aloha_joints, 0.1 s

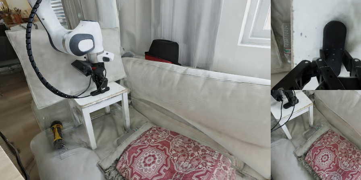R joints 18 50 -2 -106 17 159 11, 602 175 306, 3 10 -99, 19 98 10, 37. Camera 149 -442 668, 69 57 -46, 60 -79 -8
[0.316, 0.873, -0.042, -1.853, 0.296, 2.777, 0.200, 0.41]

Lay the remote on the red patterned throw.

[0.318, 0.749, -0.064, -1.936, 0.287, 2.725, 0.191, 0.00]
